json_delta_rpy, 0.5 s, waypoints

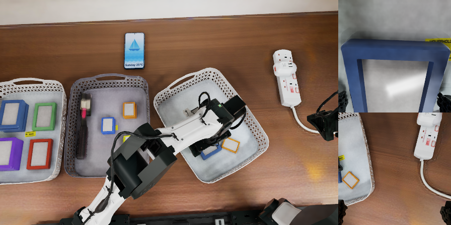R 241 -373 261, 53 23 -82, 24 -96 -11, 88. L 250 -95 18, 0 -1 -100, 46 -89 0, 83. Camera 16 28 905, 36 -1 -93, -4 -100 -1

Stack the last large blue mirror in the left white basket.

{"right": {"position": {"x": 0.3, "y": 0.1, "z": 0.1}, "rotation": {"roll": -0.1, "pitch": -0.1, "yaw": 0.0}}, "left": {"position": {"x": -0.1, "y": 0.4, "z": -2.0}, "rotation": {"roll": 0.1, "pitch": 0.1, "yaw": 0.0}, "grip": 0.67}}
